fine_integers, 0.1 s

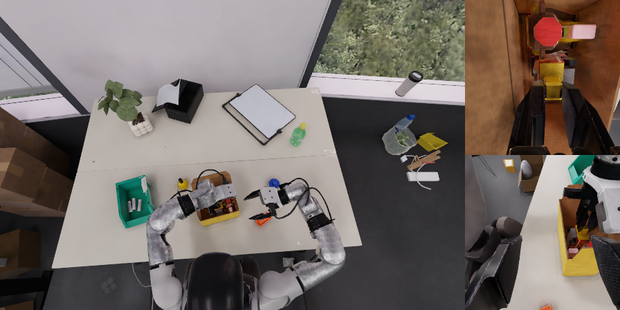R 245 -93 222, -20 88 -43, 98 20 -3, 61. L 287 22 101, -9 -15 -99, -96 -24 12, 14. Camera 69 -32 1002, 43 -1 -90, -2 -100 0
24451,-9273,22232,-13518,-16253,-8162,6109,28685,2219,10127,23470,-18203,298,1450

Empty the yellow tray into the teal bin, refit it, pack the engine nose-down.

24435,-9258,22214,-13518,-16249,-8154,6216,28555,2131,9906,23430,-18269,336,0
